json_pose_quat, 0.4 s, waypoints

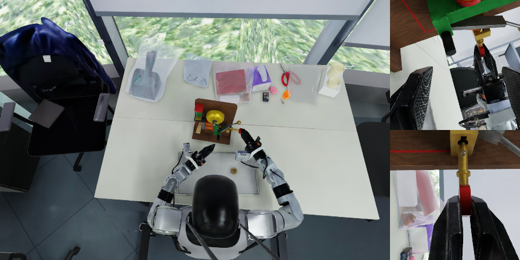R 367 -128 155, 85 53 1, 0 0 100, 8. L 307 0 121, 70 -71 9, -28 -16 95, 58. Camera -33 51 1038, 41 2 -91, 4 -100 -1
{"right": {"position": [0.367, -0.128, 0.155], "rotation": [0.343, 0.342, 0.617, 0.621], "gripper": 0.008}, "left": {"position": [0.307, 0.000, 0.121], "rotation": [0.631, 0.657, 0.152, 0.383], "gripper": 0.058}}

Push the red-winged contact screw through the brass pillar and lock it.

{"right": {"position": [0.363, -0.114, 0.155], "rotation": [0.329, 0.328, 0.625, 0.627], "gripper": 0.000}, "left": {"position": [0.307, 0.001, 0.121], "rotation": [0.630, 0.658, 0.152, 0.383], "gripper": 0.060}}
